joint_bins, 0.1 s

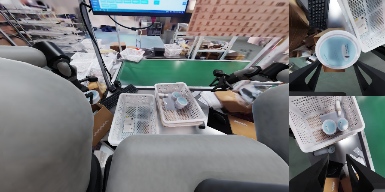R joints -32 90 -29 -96 27 0 -65, 494 -420 313, 26 39 -88, 94 -30 14, 47. L joints -64 92 -60 -121 48 70 -38, 360 385 327, 3 0 -100, -52 -85 -1, 84. Torso joints 709. Base. Camera 64 62 678, 69 -1 -73, 0 -100 2

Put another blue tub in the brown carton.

128 128 128 128 128 128 128 135 133 130 126 134 127 120 127 218 128 128 128 128
